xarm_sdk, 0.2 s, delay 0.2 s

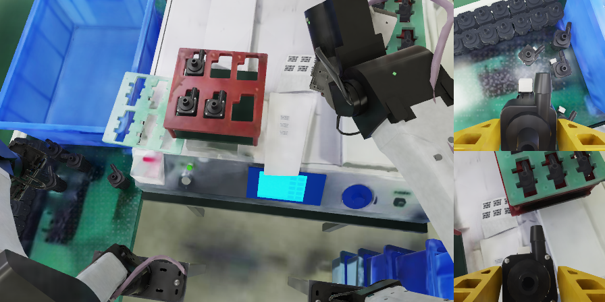R 369 -127 414, 62 -19 -76, -27 -96 2, 41. L 170 471 280, 13 42 -90, 95 -30 0, 39. Camera 54 6 880, 32 9 -94, 13 -99 -6
right.set_servo_cartesian([368.7, -126.9, 414.4, 178.4, -40.4, -14.9])
right.set_gripper_position(369)
left.set_servo_cartesian([170.2, 470.9, 279.9, -179.9, -26.4, 72.6])
left.set_gripper_position(357)

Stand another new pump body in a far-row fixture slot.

right.set_servo_cartesian([346.3, -182.3, 438.1, 180.9, -41.4, -18.7])
right.set_gripper_position(0)
left.set_servo_cartesian([187.1, 434.2, 332.0, -181.3, -31.8, 63.7])
left.set_gripper_position(0)
